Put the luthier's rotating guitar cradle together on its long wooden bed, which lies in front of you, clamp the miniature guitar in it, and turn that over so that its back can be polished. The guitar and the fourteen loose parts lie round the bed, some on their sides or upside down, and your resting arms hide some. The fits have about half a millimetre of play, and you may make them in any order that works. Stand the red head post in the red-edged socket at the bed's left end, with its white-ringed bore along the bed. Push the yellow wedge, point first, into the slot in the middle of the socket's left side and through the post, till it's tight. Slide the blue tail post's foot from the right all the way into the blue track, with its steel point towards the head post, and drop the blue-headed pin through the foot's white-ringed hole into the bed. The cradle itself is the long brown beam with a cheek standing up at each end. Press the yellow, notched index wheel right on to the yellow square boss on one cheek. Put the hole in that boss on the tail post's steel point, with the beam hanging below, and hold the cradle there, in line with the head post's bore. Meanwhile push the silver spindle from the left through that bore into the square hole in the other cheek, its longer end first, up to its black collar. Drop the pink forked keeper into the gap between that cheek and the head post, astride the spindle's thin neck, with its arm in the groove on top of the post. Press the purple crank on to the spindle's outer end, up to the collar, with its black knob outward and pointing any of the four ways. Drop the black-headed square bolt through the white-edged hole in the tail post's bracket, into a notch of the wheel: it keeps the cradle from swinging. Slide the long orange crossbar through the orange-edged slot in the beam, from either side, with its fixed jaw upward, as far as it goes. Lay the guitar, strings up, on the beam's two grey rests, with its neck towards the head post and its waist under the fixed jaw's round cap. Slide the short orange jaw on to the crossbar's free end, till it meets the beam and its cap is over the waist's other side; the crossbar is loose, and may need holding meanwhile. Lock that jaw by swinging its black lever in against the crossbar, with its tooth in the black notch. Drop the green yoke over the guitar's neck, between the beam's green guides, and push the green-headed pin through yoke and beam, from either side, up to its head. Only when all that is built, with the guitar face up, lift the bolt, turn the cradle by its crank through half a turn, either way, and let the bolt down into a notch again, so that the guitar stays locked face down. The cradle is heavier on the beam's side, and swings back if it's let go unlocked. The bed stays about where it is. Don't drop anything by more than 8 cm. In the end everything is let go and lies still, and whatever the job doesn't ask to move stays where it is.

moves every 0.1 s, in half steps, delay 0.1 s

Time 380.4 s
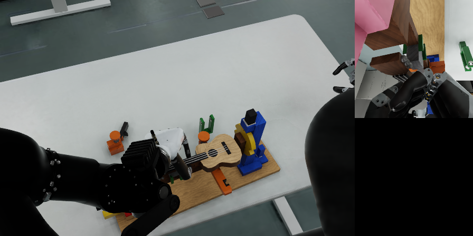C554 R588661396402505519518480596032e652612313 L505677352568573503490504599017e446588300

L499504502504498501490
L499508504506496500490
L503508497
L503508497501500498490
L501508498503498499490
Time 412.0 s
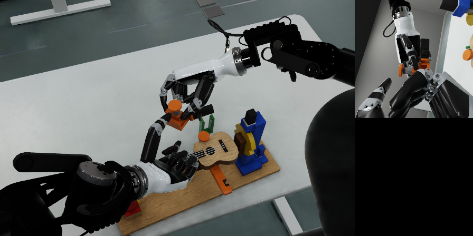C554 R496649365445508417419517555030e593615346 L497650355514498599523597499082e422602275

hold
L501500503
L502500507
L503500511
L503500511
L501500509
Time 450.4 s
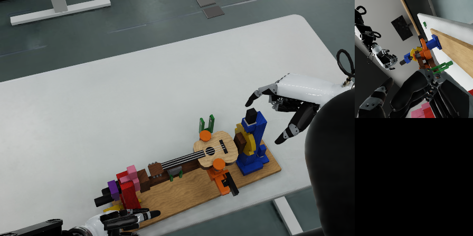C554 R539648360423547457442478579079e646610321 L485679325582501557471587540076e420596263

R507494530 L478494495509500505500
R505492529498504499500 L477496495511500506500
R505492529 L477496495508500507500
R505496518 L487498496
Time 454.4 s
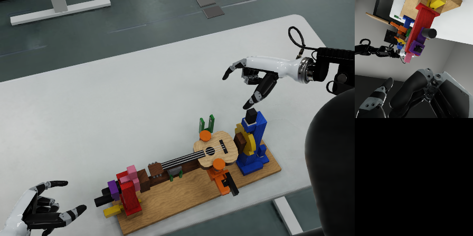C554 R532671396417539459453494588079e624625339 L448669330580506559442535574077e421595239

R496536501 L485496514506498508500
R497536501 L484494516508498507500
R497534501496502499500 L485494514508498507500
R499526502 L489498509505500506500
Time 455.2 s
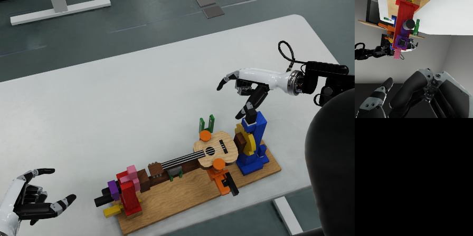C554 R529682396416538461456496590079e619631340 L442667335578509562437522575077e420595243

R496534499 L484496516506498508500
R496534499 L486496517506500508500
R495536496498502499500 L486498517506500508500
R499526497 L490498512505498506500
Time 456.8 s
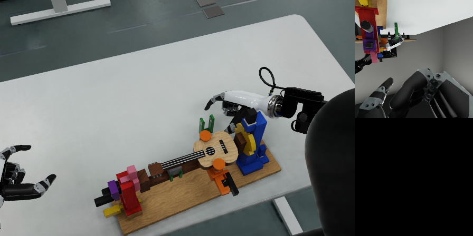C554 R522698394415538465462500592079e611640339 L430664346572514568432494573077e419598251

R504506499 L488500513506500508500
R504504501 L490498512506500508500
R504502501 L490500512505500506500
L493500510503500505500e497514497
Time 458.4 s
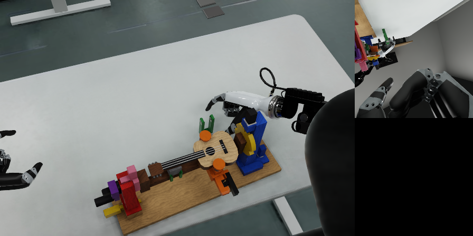C554 R523699394415539465462500593079e611640339 L423661351569515571434473570077e417603252

hold
hold
hold
hold
R500500500500500500460
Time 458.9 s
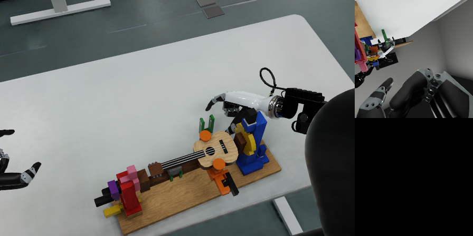C554 R523699394415539465462500593079e611640339 L423660351569515571434472570077e417604252

R500500500500500500460
R500500500500500500480
hold
hold
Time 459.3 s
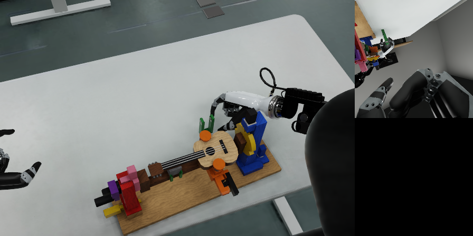C554 R523699394415539465462500593034e611640339 L423660351569515571434472570077e417604252

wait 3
R494504498
R490508497
R487510496
R489508496
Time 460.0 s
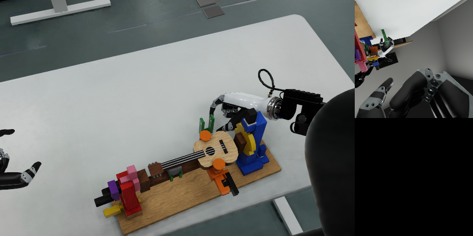C554 R521700393415539465462500592034e610641339 L423660351569515571434472570077e417604253

R489508496
R489510496
R487510496
R487510496
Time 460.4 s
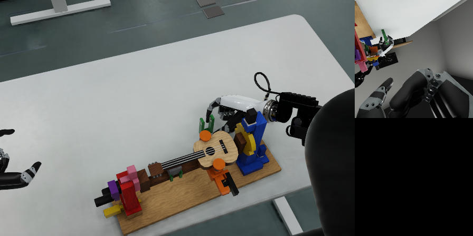C554 R519702393415539465462500592034e609642339 L423660351569515571434472570077e417604253

R487508496
R487508494
R489508496502498501500
R489510496
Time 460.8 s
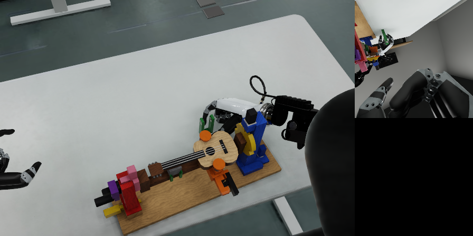C554 R517704392415539464461500592034e607643339 L423660351569515571434472570077e417604253

R492506498
R494502498
hold
hold
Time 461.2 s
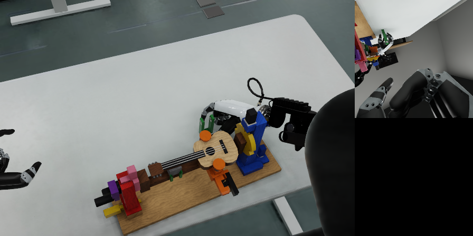C554 R516705391415539464461500592034e605644339 L423660351569515571434472570077e417604253

hold
R499498502500500500469
R500498500500500500469
R500498500500500500490
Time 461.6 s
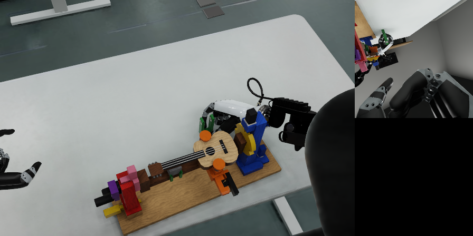C554 R516705391415539464461499592014e605644339 L423660351569515571434472570077e417604253

R500500500500500500490
R499500502500500500490
hold
hold
hold
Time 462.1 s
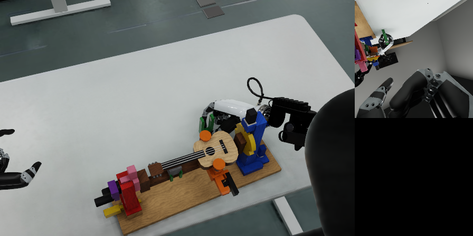C554 R516705392415539464461499592014e605644339 L423660351569515571434472570077e417604253

hold
R501488498493502502490 L500500500500500500460
R503476497486502504490 L500500500500500500460
R506468502486502506490 L500500500500500500477
R507468504486502506490 L500500500500500500495
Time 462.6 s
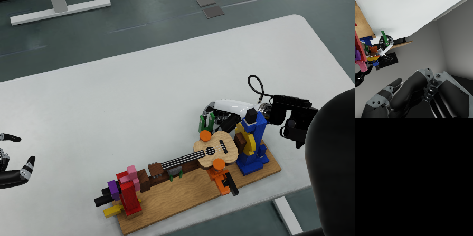C554 R516701391414534462462506592014e607643339 L423660351569515571434472570037e417604252

R505480504491502503490
R503480503492502504490 Le499510489
R500474500488502505490 Le500512487
R499468504488502505490 L494520487
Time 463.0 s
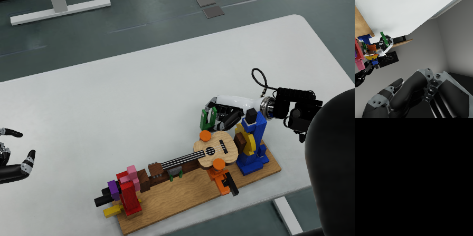C554 R516697390413528460462512592014e608641340 L423659352570514570435471570034e417604252

R499468504488502505490
R499470504487502506490 L501492504
R501480504492502504490 L499496502
R501480504492502504490
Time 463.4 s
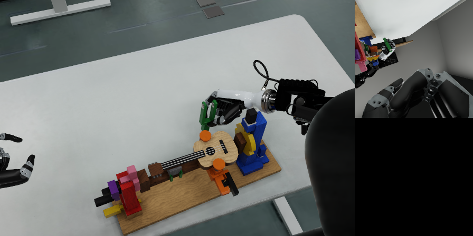C554 R516692390411521459463519591014e609639340 L423660352569515571434472570034e417605251

R497474501488502505490
R497470503488502505490
R496470505490502505490 Le499510489
R496470505490504505490 Le500512487
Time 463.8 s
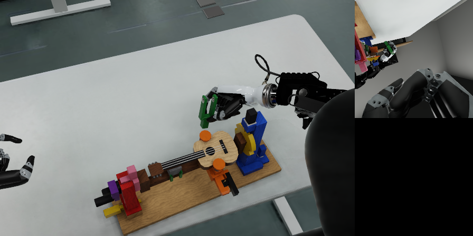C554 R515686390410514458463526589014e609637341 L423658353570514570435470570034e417605251

R499476504490504505490 L495518490
R497474501490502505490
R497472503488502505490 L503492505
R496470505488502505490 L501496503
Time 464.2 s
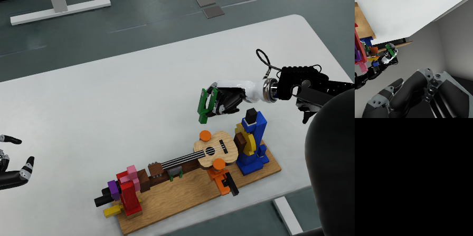C554 R514681390409507459463532587014e609636341 L423660351569515571434472570034e417606250

R496472505490502505490
R495470503489502507490
R495476503490502505490
R497478503491504503490
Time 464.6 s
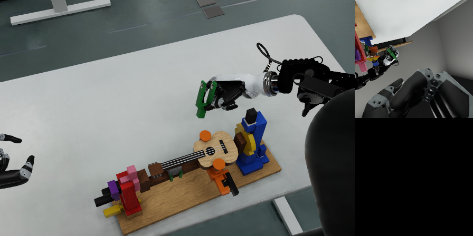C554 R513675391408500460463538585014e609635342 L423661351569515571434472570034e417607249

R494474500488504505490 Le499510489
R492470498487502506490 Le499510489
R494470500487502506490 L497518489
R493472502487502506490
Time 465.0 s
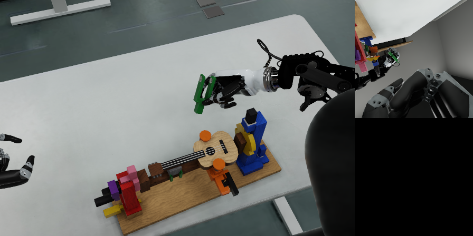C554 R511671390408493462463543582014e608634342 L423661351569516571434473570034e417608248

R496482501492502504490 L501492504
R494482498492502504490 L501496503
R492476498488504505490
R490472497486504506490
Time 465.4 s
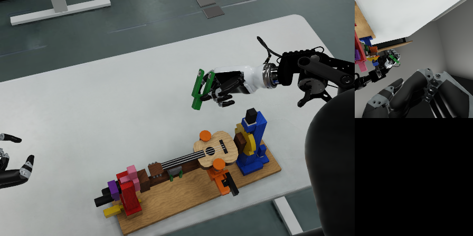C554 R510667390408487464462548579014e608634342 L423660351569515571434472570034e417608248

R490472497487504506490
R490474497488504505490
R490474497487504506490 Le501510492
R489474494486504506490 Le501512490
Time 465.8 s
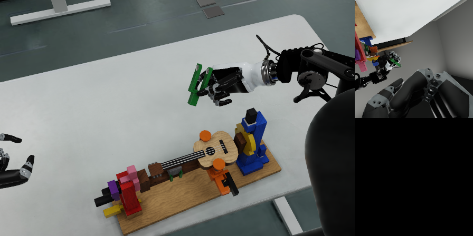C554 R508661389407480468462555575014e608633343 L423659352569515571435471570034e417608248

R488476492486504506490 L497518491
R488474492486504506490
R489478494488504505490 L501494504
R492478493488504505490 L499496502
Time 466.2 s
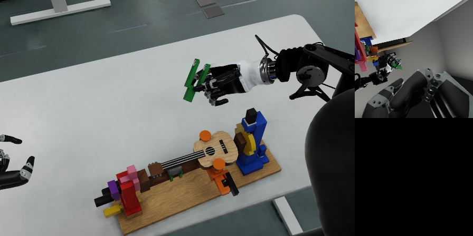C554 R506656387408473473462561570014e608633343 L423661351569515571434472570034e417609247

R490476491487502506490
R490476491485502508490e505484504
R490476491485504508490e505480504
R495480494491504503490
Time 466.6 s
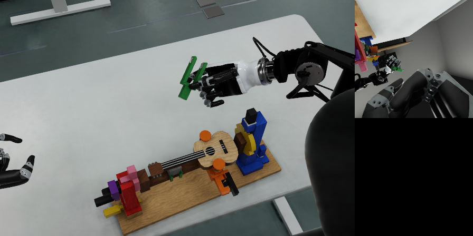C554 R503651384409464479459567563014e608632343 L423661351569515571434472570034e417609247

R496480492488504505490 L503504505501504504500
R495478490486504506490 L506510508501508509500
R495476488486502506490 L510512509501508509500e499524502
R497478489486502506490e508482502 L510512509501508509500e500524500
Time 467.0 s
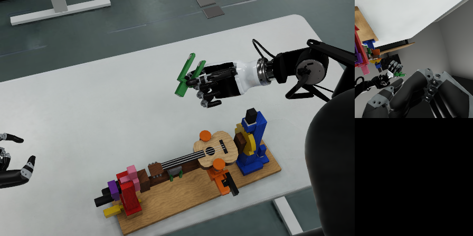C554 R502646382410459484458571557014e609630343 L424660354571518568440467572034e417611247

R496482492488502505490e507478504 L507526498498506506500
R498480493491502503490 L511508504500508506500
R497474489487504506490 L518496510501512511500
R498476487486502506490 L517490512503512511500
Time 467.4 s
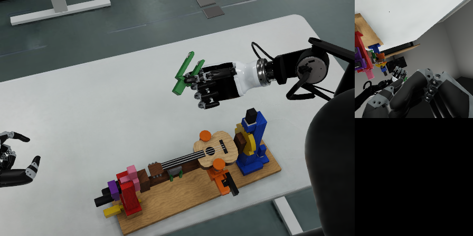C554 R501643380412455489456574551014e610628344 L426663353574523564445465576034e417613248

R499478485486502506490 L517488514503510511500
R499482489488502505490e510480501 L517490512501510511500
R500482487486502506490e510478501 L520488510503510511500
R500476487486502506490 L522486511503512511500
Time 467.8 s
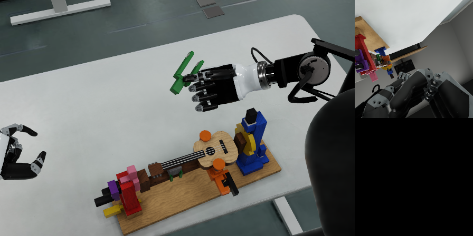C554 R500639377414450496453577543014e612627343 L429662355576529558454460579034e417613249

R499478483485502508490 L525486512503514511500
R499480483483502507490 L525486512502514513500e500508500
R501490490489502503490 L517490507501508509500e501508496
R501492490491502503490 L516504501500506506500
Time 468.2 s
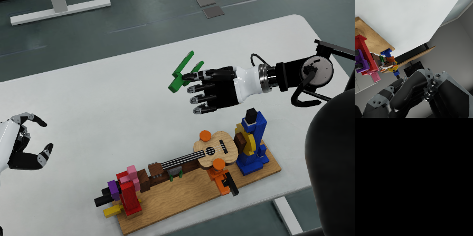C554 R499634373416445502449579535014e613626343 L433658358578535552466454582034e417613250

R500490487486502506490e509490499 L526496504501510511500
R499490485483502507490e509490499 L531488508503512511500
R499486485487502506490 L531486508503514511500
R499490489490502505490 L521490507502510507500
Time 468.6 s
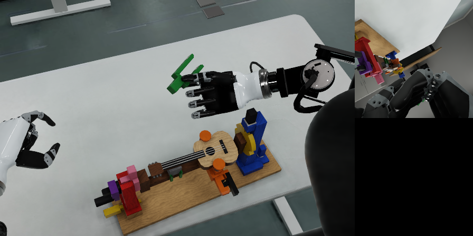C554 R499632369419442510446580526014e615625343 L438658358579542546477452584034e417613251

R501496490488502505490 L521488507502510507500
R502498488486504506490 L528490505503512511500
R501498484486504506490 L530486505503512511500
R501498484486502506490 L532486506503512511500
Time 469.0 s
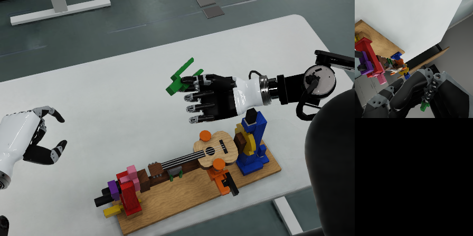C554 R498630367422440516443580521014e616626342 L442656359578546541485450585034e417613252

R502498488487502506490 L525488506503510509500
R501500490487502506490 L528490505503510509500
R500502487486502506490 L530490503503510511500
R500502485486502506490 L533486502503512509500
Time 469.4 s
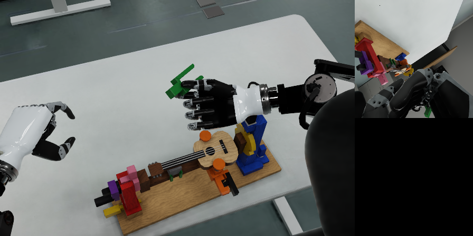C554 R498630364425438523439578514014e617629341 L447655360577552536496448585034e417612253

R501502484486502506490 L533486502503512509500
R500504485486502506490 L531488501503512509500
R500506485486500506490 L531488501503510509500
R501506484486500506490 L533488502503510511500
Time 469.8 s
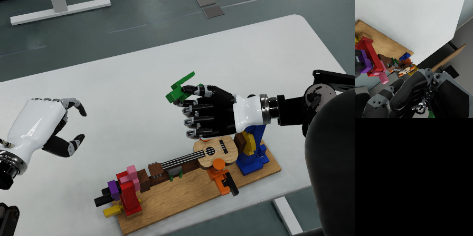C554 R498630360428437531436576506014e618632340 L453653360575558531507446584034e417611254

R503506484486500506490 L535488503503512511500
R503506484486500506490 L533486502503512511500
R503506484487500508490 L533488502503512509500
R501502490492500506490 L523490501503506505500
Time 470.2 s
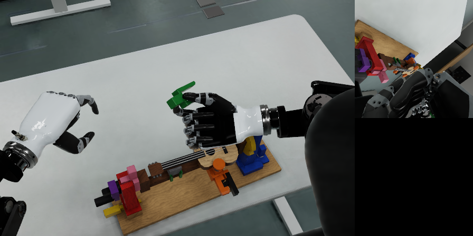C554 R499631357432437537432573498014e618635339 L459651360572564526518446582034e417610255

R501506490491500503490 L523492501502506507500
R504508487487500506490 L528490498503510511500
R505512483487500508490 L534488500503512511500
R505510485487500508490 L534488500503510509500
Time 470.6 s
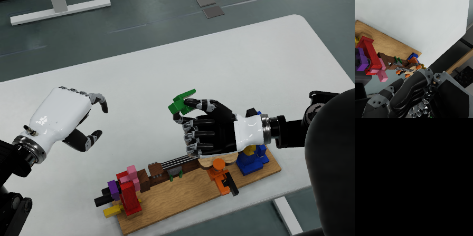C554 R499632355434437541429571494014e619638338 L463650360569568524525447581033e417610256

R503510484486498506490 L533486502503510509500
R503506490491500503490 L523490501502508507500
R503508490492500506490 L525490500502508507500
R506510489489500507490 L530492499503510509500
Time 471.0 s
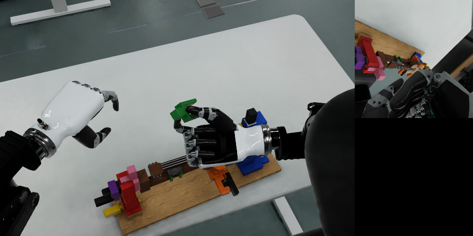C554 R500634352436438546427567488014e619641336 L467649360565573521533448579033e417610258

R506516489486498506490 L534488498503510511500
R504516487485498508490 L534488498503510511500
R504518487485500508490 L536488499503512511500
R502512492491500503490 L525492500502508507500
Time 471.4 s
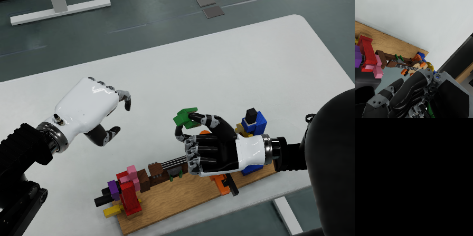C554 R501637350440439552423561481014e620645334 L474648360559579517543451575033e417609261

R502512494491498503490 L524490497504508508500
R503516497487498506490 L528492496503508509500
R503522497486500506490 L535492496503510511500
R503524497486500506490 L535492494503512511500
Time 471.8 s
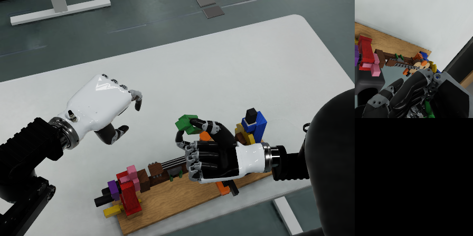C554 R501639349441441555421557476014e620648332 L477647360555582516549452573033e418609262

R503522497486500506490 L535490494503512511500
R503516497491500503490 L524492497502508507500
R502518501491500503490 L525492495504508508500
R503526505486500506490 L528494492503510511500
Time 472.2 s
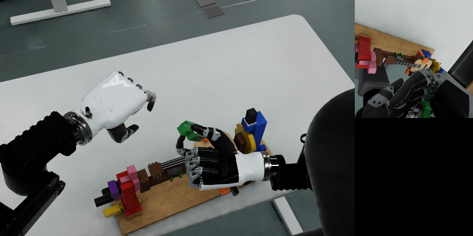C554 R502643348444444561419551471014e619651330 L483646359549586514558456569033e418608266

R501532504481500507490 L535492490502512513500
R501532504481500507490 L534490492504514514500
R501522503488500505490 L527492494503510509500
R501522504489500503490 L525494493502510507500
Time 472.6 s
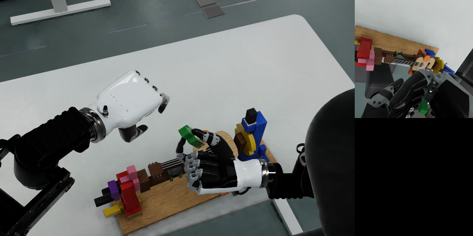C554 R502647349446448566417544466014e618655328 L487645358543589512566460564033e419607268

R502522507486500504490 L523494493503510509500
R502524507486500504490 L523494493503510509500
R500522506489500503490 L523494493501510509500
R500520506491500503490 L521496492501510509500
